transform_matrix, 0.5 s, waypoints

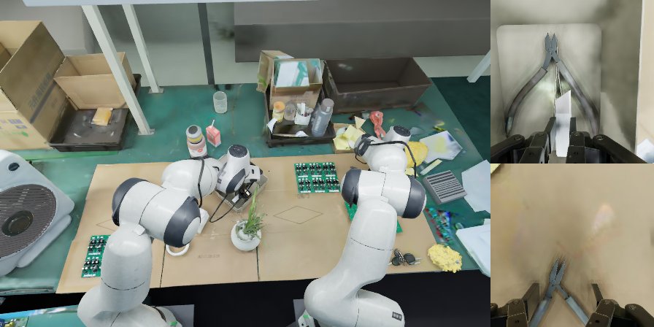R 611 -670 17, -2 -1 -100, -97 22 2, 62. L 526 -13 46, 0 0 -100, -71 -71 0, 19. Camera -84 -9 1210, 56 -3 -83, -5 -100 0
right matrix: -0.222 -0.975 -0.018 0.611 -0.975 0.223 -0.010 -0.670 0.013 0.016 -1.000 0.017; gripper: 0.062
left matrix: 0.708 -0.707 0.002 0.526 -0.707 -0.708 -0.003 -0.013 0.003 0.001 -1.000 0.046; gripper: 0.019

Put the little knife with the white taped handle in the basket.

right matrix: -0.219 -0.976 0.001 0.617 -0.976 0.219 0.002 -0.671 -0.002 -0.001 -1.000 0.010
left matrix: 0.714 -0.701 0.003 0.528 -0.701 -0.714 0.001 -0.014 0.001 -0.003 -1.000 0.043; gripper: 0.000
